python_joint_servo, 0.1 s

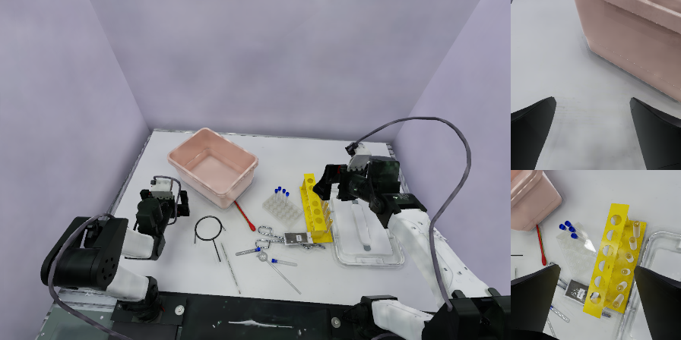R joints 7 68 52 -19 -21 5, 334 -201 201, 72 45 -53, 35 -89 -29, 92. L joints 1 85 10 60 -1 0, 342 318 70, 96 5 -26, 5 -100 -2, 90. Camera -130 -2 835, 63 4 -78, 7 -100 0
right.servo_j([0.121, 1.191, 0.915, -0.331, -0.374, 0.092])
right.gripper.move(0.092)
left.servo_j([0.021, 1.480, 0.166, 1.045, -0.018, 0.007])
left.gripper.move(0.090)

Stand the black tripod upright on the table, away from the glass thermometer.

right.servo_j([0.233, 1.333, 1.022, -0.480, -0.431, -0.099])
right.gripper.move(0.086)
left.servo_j([0.048, 1.051, 0.285, 0.391, 0.211, 0.116])
left.gripper.move(0.076)
